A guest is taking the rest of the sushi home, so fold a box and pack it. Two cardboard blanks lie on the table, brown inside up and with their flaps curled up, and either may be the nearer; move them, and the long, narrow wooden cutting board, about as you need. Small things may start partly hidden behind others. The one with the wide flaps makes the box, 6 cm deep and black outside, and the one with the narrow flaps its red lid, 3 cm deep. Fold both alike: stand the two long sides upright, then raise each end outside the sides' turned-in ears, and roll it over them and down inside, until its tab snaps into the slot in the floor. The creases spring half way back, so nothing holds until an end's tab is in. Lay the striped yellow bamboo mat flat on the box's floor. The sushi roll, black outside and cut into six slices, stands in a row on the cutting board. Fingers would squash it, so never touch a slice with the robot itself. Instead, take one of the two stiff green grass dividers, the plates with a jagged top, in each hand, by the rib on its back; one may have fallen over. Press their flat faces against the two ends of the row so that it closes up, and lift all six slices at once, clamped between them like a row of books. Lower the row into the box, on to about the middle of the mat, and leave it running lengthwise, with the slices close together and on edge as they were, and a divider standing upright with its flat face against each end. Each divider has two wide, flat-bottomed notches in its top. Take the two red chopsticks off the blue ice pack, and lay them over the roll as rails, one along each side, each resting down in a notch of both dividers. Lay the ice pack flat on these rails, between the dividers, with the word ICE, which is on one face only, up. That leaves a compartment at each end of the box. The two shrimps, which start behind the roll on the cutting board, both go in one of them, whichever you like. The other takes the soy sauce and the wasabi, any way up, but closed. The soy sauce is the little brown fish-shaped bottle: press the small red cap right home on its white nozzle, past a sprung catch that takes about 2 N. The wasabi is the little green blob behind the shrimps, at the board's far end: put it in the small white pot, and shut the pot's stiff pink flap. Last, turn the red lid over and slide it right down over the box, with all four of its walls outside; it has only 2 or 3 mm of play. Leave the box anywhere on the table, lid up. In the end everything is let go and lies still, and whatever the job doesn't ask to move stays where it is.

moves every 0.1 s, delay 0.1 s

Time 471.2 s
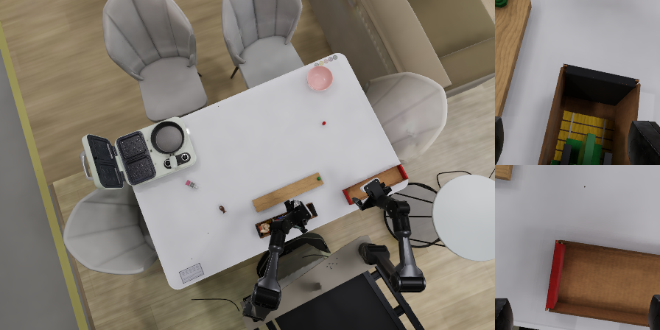C581 R623833272479593531582500557074 L559842253557577530551496414064

L508488522505491500500
L507487521506492499500
L506486519506493499500
L505485519506493500500
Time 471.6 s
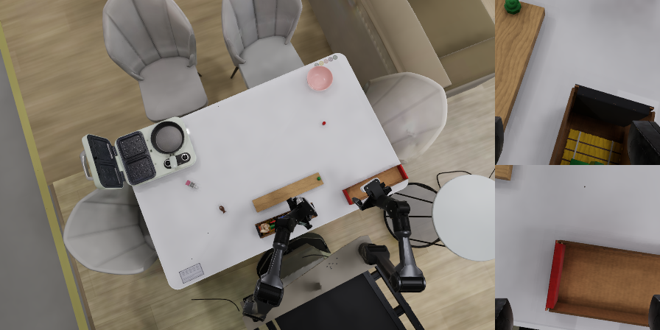C581 R623833272479593531582500557074 L562843257554577533557495418064

L505484519507494500500
L504484519507494500500
L503484517507495500500
L502483515507495499500
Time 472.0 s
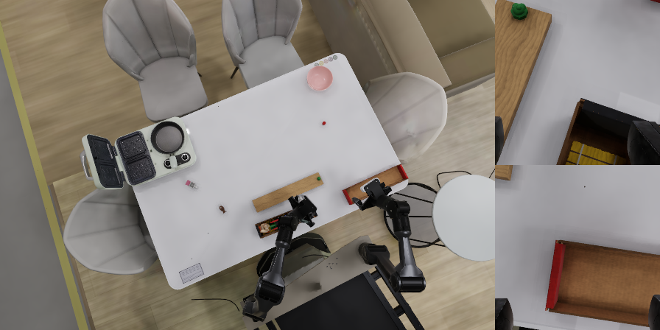C581 R623833272479593531582500557074 L564843259553578534560494420064

L500483513508496499500
L500482513508497499500
L499482512508497500500
L500483511508498500500
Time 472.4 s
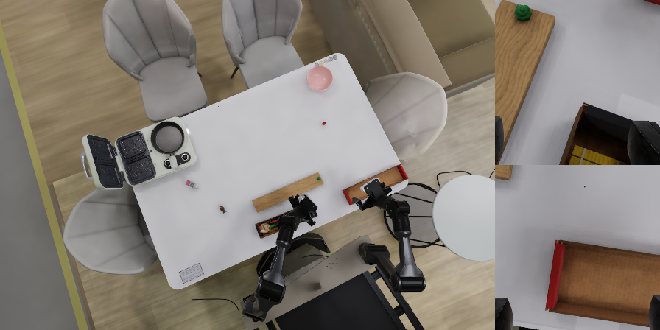C581 R623833272479593531582500557074 L564844260552578535561494421064

L500483511508498500500
L500482511508498500500
L499483512508498500500
L499483512508498499500
L499482512508497499500
L499482512508497500500
L499482512507497499500
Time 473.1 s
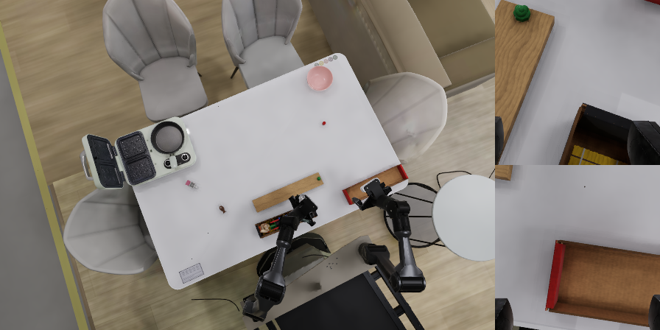C581 R623833272479593531582500557074 L564844260552578535561495421064

L499483511507497499500
L500500500500500500500
hold
L500498501
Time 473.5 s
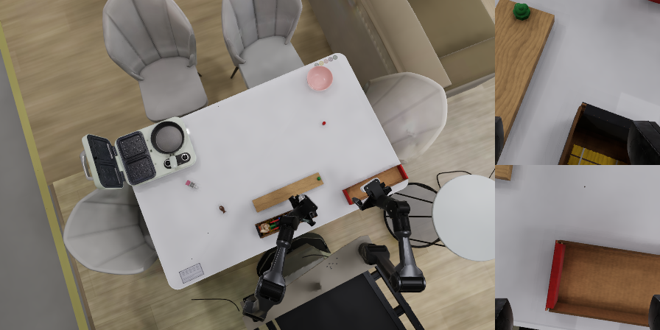C581 R623833272479593531582500557074 L565845260552579534561493421064

L499492504503499500500
L499489506505499500500
L499488506505499499500
L499484509505499499500
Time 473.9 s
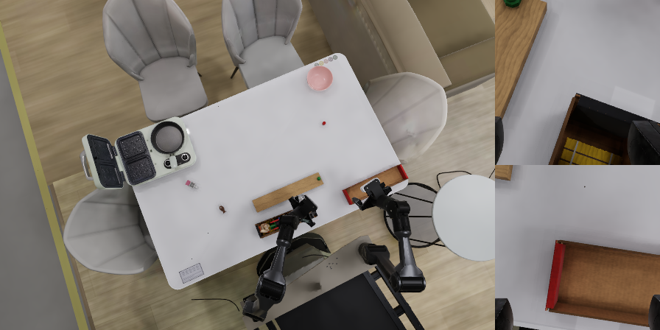C581 R623833272479593531582500557074 L565846259552580531561492421064

L499480511505498500500
L498480512505498500500
L497480512505498500500
L497482511506498500500
